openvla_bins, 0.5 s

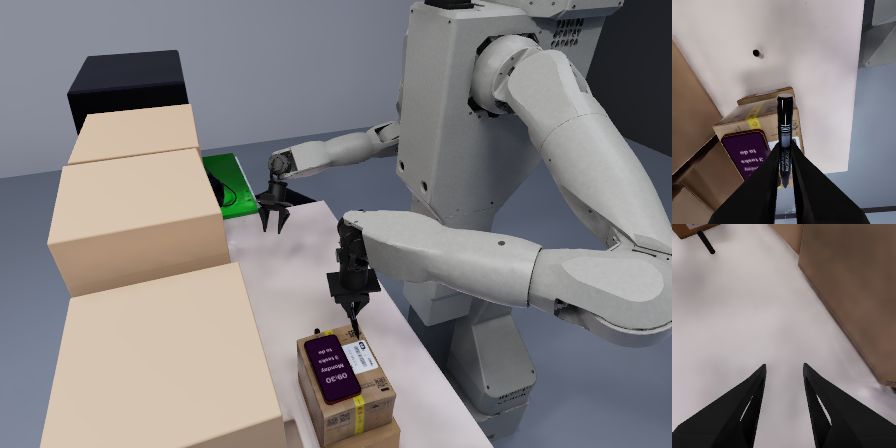R -206 18 1367, -12 99 -6, -98 -11 14, 44. L 35 190 922, -1 81 58, 99 -9 14, 13. Camera 900, 0 -83 -56

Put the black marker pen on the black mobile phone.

128 128 128 128 128 128 126 134 172 101 126 104 112 0
